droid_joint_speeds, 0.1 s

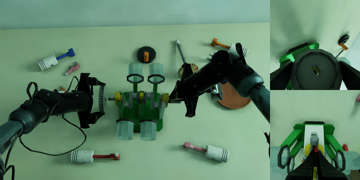R joints 17 107 -75 31 61 94, 337 -107 143, 1 47 -88, -100 4 1, 4. L joints -12 97 -48 -65 28 -37, 350 127 118, 40 -53 -75, 87 -4 50, 88. Camera 18 12 855, 44 0 -90, -2 -100 -1

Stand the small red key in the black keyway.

[0.01, -0.01, 0.03, 0.00, -0.02, 0.00, 1.00, 0.00, 0.00, 0.00, 0.00, 0.00, 0.00, 0.52]
